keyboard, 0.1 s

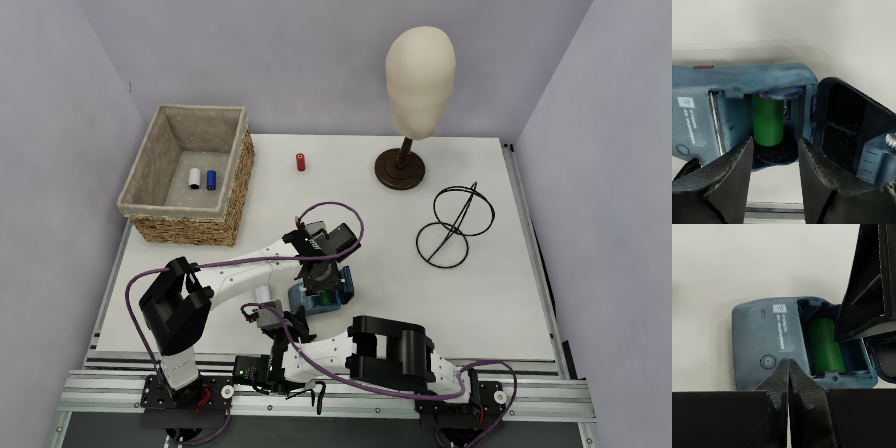R -83 934 319, 5 20 98, 90 -44 4, 0. L -24 921 367, 4 94 33, 98 -11 19, 32. Camera 991, 0 86 51, 100 0 0

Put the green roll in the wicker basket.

L> x1
